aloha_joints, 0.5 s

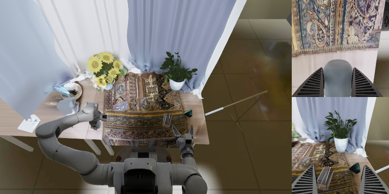R joints -142 8 9 -167 3 -25 9, 358 -273 232, 93 -3 -36, -3 -100 1, 119. L joints -20 71 118 -114 0 43 -59, 456 379 30, 7 15 -99, -100 5 -6, 73. Camera -129 -27 1365, 54 0 -84, 0 -100 0
[-0.347, 1.238, 2.065, -1.987, -0.005, 0.746, -1.029, 0.61, -2.484, 0.137, 0.153, -2.922, 0.048, -0.444, 0.151, 0.99]

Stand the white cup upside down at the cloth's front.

[-0.376, 1.265, 2.058, -2.014, -0.007, 0.737, -1.054, 0.28, -2.484, 0.137, 0.153, -2.922, 0.048, -0.444, 0.151, 0.99]
